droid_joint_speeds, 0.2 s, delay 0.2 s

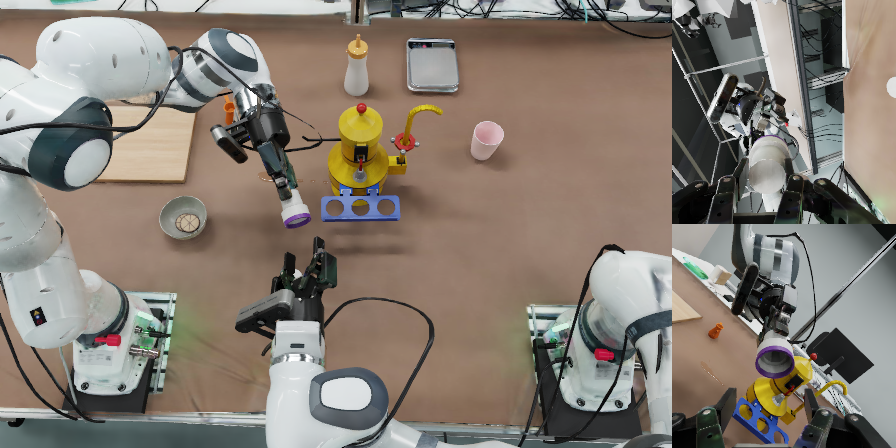R joints -11 -83 93 -106 0 118 49, 76 88 313, 99 3 -16, 13 -73 67, 69. L joints -61 13 30 -122 -62 66 -111, 173 120 329, -93 -34 -14, 21 -20 -96, 37. Camera -285 17 1158, 44 2 -90, 3 -100 -1

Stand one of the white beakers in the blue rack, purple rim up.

[0.01, 0.00, 0.01, -0.02, -0.03, 0.02, -0.01, 0.18, 0.01, -0.01, -0.01, 0.00, 0.01, 0.00, 0.00, 1.00]
